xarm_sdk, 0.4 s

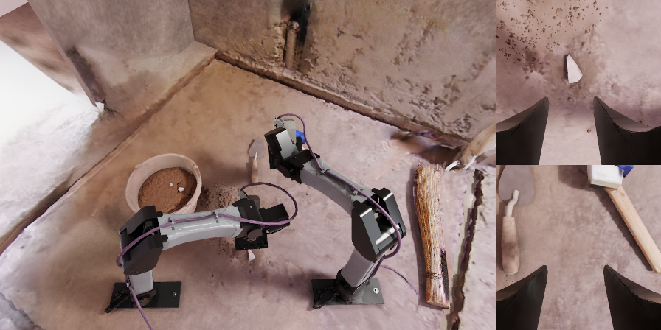R 406 -139 158, 77 -10 -63, -3 -99 12, 57. L 128 -13 85, 28 2 -96, 7 -100 0, 44. Camera -161 -7 965, 56 0 -83, -1 -100 -1
right.set_servo_cartesian([405.8, -138.7, 157.6, 169.2, -50.0, 6.8])
right.set_gripper_position(560)
left.set_servo_cartesian([127.9, -13.3, 85.1, -180.0, -16.4, 3.9])
left.set_gripper_position(434)

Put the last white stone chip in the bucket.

right.set_servo_cartesian([404.8, -139.6, 154.7, 168.9, -49.7, 6.9])
right.set_gripper_position(568)
left.set_servo_cartesian([124.0, -16.9, 68.4, -179.8, -16.6, 4.8])
left.set_gripper_position(432)
